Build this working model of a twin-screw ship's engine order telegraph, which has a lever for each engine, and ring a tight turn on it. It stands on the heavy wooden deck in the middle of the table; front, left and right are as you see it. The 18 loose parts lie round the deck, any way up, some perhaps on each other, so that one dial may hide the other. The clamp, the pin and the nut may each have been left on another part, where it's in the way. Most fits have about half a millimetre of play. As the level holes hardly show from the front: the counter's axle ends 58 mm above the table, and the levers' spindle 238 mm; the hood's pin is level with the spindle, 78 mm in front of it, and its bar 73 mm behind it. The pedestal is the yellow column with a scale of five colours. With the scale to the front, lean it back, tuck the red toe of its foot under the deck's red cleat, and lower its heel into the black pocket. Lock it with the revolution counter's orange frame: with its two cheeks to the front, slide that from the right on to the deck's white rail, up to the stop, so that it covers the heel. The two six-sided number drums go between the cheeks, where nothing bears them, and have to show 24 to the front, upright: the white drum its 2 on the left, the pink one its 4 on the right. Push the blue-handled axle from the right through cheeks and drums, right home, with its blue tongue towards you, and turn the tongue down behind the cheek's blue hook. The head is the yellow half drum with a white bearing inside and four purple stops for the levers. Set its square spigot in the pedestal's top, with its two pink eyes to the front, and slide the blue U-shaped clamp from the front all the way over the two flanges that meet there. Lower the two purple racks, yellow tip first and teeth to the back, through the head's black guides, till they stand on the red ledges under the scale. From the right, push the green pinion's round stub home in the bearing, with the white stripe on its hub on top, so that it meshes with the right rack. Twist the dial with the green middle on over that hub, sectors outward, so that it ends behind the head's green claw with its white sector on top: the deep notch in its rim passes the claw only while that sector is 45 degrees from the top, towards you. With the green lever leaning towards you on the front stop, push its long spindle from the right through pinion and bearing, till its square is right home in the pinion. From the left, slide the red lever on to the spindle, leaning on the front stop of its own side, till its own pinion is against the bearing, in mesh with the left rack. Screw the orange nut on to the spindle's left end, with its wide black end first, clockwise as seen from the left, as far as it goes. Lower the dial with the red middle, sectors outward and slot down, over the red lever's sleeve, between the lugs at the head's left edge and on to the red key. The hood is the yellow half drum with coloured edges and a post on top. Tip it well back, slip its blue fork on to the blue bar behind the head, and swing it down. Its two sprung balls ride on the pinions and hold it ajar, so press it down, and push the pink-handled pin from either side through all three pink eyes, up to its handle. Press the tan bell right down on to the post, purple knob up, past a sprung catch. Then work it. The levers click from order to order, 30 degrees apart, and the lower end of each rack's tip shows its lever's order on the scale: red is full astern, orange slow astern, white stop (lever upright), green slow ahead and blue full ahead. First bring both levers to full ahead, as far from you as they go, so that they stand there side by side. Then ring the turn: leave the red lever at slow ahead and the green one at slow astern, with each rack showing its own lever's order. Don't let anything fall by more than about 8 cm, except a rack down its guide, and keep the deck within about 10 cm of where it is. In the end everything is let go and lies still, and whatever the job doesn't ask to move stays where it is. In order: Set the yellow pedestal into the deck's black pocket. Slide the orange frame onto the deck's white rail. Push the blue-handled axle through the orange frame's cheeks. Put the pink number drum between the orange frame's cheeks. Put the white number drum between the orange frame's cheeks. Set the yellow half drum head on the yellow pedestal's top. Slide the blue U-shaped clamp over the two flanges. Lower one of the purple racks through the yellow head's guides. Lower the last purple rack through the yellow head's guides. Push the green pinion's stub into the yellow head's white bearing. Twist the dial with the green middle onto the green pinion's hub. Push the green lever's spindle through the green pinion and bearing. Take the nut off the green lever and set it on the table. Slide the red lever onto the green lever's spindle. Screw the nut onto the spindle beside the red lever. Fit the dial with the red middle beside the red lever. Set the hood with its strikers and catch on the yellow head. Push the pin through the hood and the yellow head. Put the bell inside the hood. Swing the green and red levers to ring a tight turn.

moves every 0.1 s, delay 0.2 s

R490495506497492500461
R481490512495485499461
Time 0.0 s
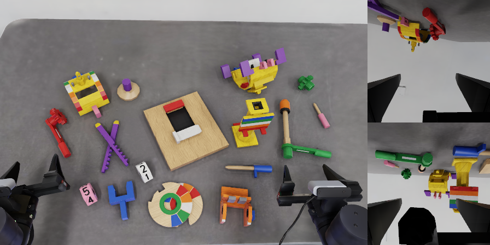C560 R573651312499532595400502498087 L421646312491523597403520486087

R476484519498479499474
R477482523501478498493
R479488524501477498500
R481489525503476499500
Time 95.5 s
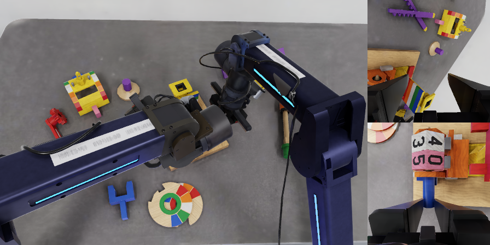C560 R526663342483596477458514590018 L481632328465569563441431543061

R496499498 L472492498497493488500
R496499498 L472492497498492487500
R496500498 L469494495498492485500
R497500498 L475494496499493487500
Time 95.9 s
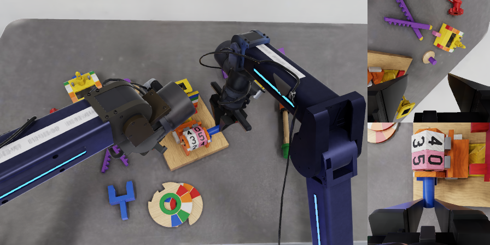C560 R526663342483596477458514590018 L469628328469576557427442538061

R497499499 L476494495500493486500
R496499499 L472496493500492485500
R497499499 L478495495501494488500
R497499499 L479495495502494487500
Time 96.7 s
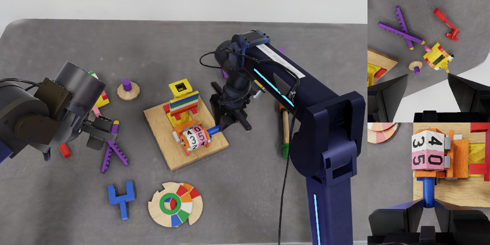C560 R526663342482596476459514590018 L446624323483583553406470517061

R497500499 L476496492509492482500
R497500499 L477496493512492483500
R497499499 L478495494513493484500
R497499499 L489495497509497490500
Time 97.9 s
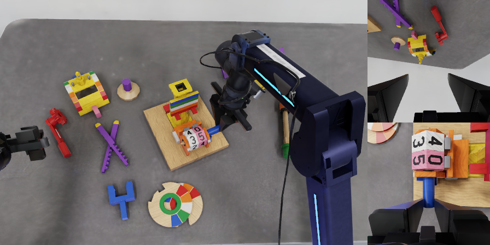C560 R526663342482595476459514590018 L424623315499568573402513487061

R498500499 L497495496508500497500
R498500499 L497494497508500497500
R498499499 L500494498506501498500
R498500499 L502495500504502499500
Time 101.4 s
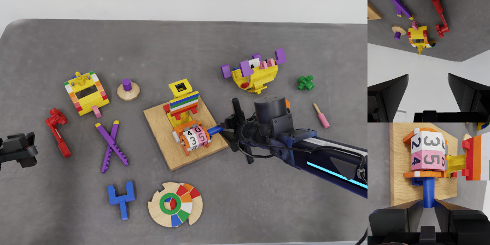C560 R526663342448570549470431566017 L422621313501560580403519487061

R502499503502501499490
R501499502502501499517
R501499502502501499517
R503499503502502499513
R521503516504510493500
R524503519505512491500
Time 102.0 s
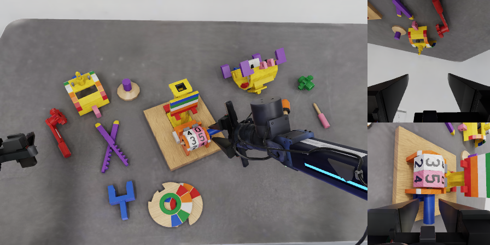C560 R520662338438567541469431565032 L422621313501560580403519487061

R520503517505511492500
R516502513504508493500
R517496505503507495500
R518490497502505496500
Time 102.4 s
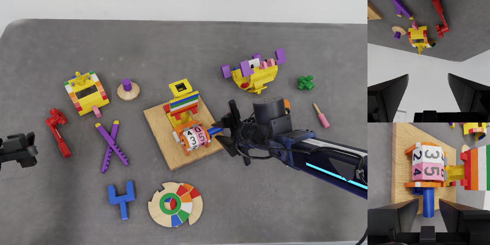C560 R523662341442568546470431565033 L422621313501560580403519487061

R518485492501503497500
R517486490500502497500
R512493493499502497500
R507499497
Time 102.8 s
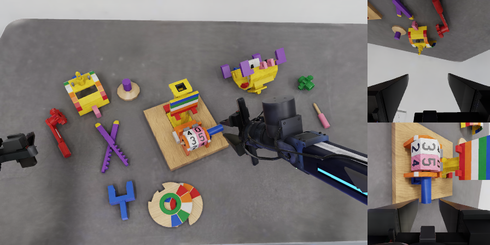C560 R527658340446568549471430565033 L422621313501560580403519487061

R508497509504497493500
R510491520509493489500
R512485525513490486515
R513484524513490485515
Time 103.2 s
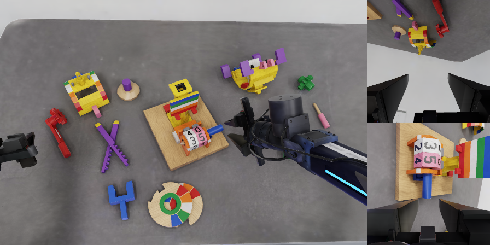C560 R530655340447569549466430563033 L422621313501560580403519487061

R513483523513490485508
R514483523512490485500
R515483523512490484500
R515483522512490484500
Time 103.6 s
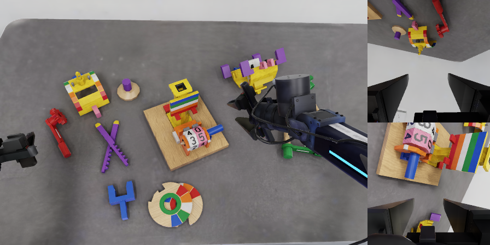C560 R533648348450568553448427545047 L422621313501560580403519487061

R516485521512490484500
R517486521511491483500
R517488520510491483500
R518490520510490483500
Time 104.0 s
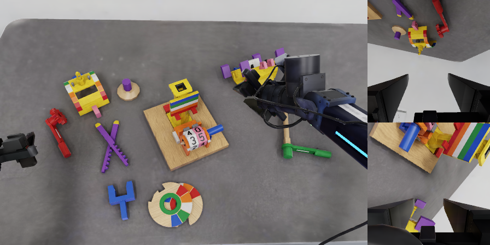C560 R537641356453568556431432525047 L422621313501560580403519487061

R519493520509490482500
R519495519509490482500
R519498519508490482500
R520500519507489482500
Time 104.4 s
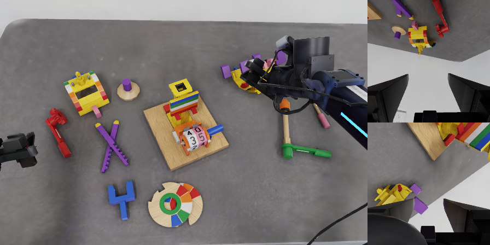C560 R543637363457569558418444507047 L422621313501560580403519487061

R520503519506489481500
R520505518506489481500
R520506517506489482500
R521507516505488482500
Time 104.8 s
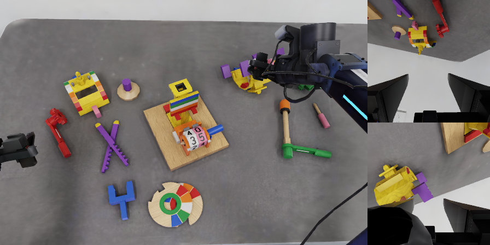C560 R548637370463572558408461489047 L422621313501560580403519487061

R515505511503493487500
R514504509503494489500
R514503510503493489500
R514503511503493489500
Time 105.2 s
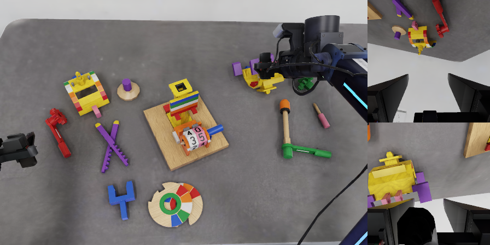C560 R554639375467575558406478475047 L422621313501560580403519487061

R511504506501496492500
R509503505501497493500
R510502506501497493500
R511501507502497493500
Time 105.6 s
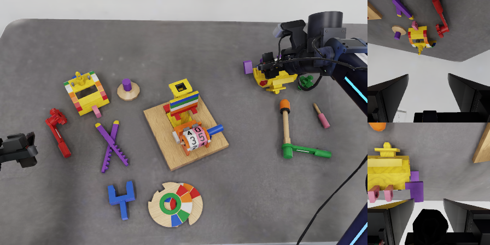C560 R557640378469576557407487466047 L422621313501560580403519487061

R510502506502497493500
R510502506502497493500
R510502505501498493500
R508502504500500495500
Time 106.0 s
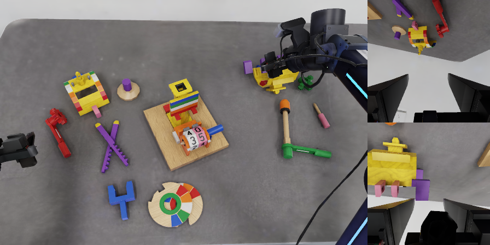C560 R559640379470576557409494460047 L422621313501560580403519487061

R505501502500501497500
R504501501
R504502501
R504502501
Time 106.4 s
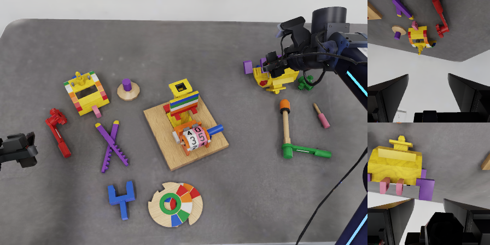C560 R560640380471577557409498458047 L422621313501560580403519487061

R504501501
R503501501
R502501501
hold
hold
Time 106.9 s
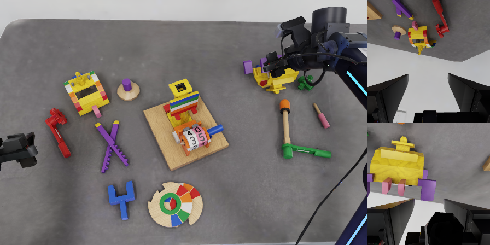C560 R561640380473577558409499459047 L422621313501560580403519487061

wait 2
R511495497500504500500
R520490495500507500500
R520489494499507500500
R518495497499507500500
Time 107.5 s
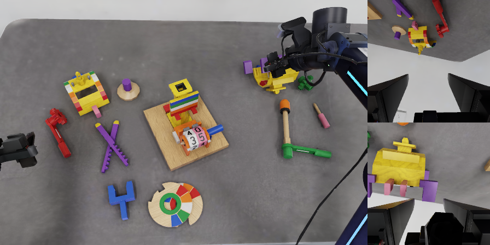C560 R563640380475578558408499461047 L422621313501560580403519487061

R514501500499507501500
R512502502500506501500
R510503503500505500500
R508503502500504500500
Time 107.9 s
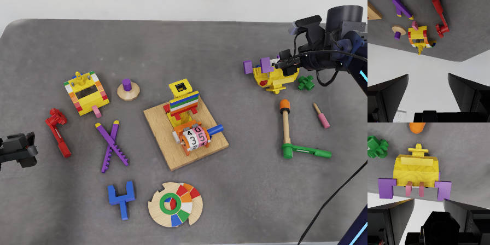C560 R570638380480578559405499469047 L422621313501560580403519487061

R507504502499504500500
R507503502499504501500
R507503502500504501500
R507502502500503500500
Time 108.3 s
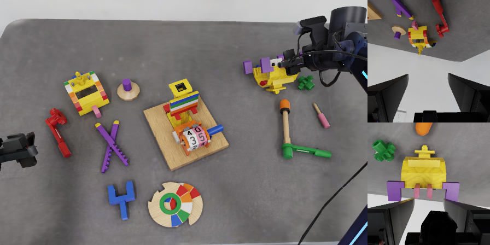C560 R574640380483578560403499474047 L422621313501560580403519487061

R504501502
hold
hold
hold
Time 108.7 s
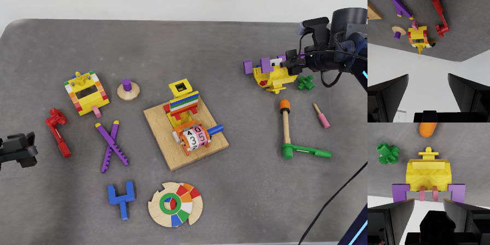C560 R576640381485579560403499477047 L422621313501560580403519487061

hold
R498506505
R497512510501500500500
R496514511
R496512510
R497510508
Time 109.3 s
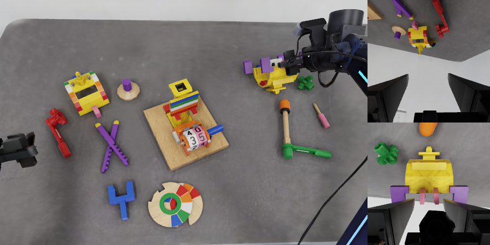C560 R576643383485578560403499477047 L422621313501560580403519487061

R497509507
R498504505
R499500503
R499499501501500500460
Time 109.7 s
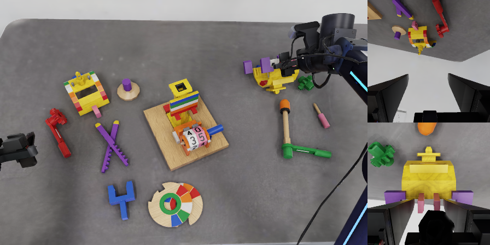C560 R575647386485578560403499477047 L422621313501560580403519487062

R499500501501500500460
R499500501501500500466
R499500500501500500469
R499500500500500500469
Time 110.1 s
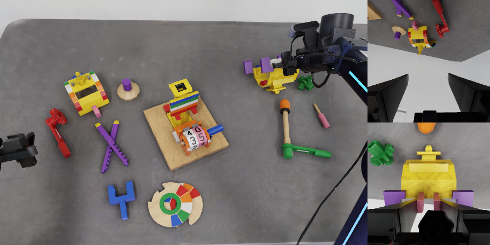C560 R574647386485578561403499477032 L422621313501560580403519487062

R499500500500500500469
R500493500
R500486500
R500474500
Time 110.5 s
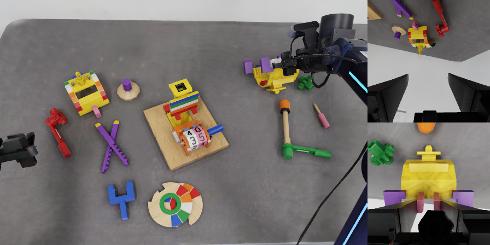C560 R574647386485578561403500477032 L422621313501560580403519487062

R499464502
R499471502
R499485501
R499493500
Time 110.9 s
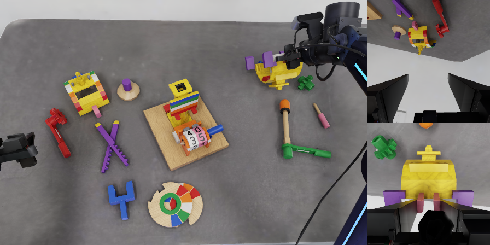C560 R574640386486579560403500478032 L422621313501560580403519487062

R500492501
R500491502
R500491503503500501490
R500492503
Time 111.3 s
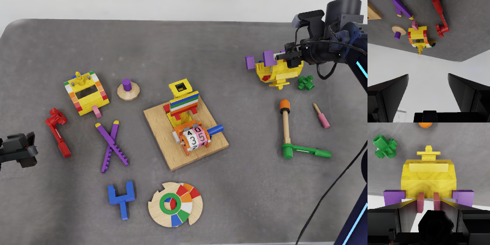C560 R574640386486580559403499478032 L422621313501560580403519487062

R500492502
R499494501
R499497501
hold
hold
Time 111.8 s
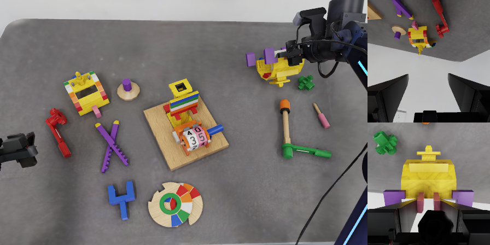C560 R574638386485578561403499478032 L422621313501560580403519487062

hold
R486494500504498499490
R472488500508497498490
R464484500510496497490
R459478499513496497490
R459474496515498497490
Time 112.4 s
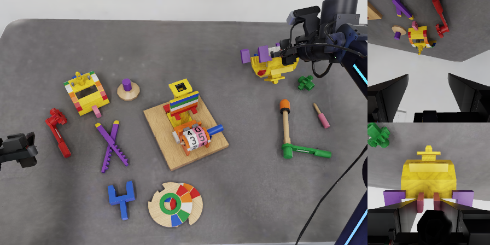C560 R568635386484574565403502474032 L422621313501560580403519487062

R456470493517498499490
R455468491518497500490
R463472489516498501490
R470477488514499501490
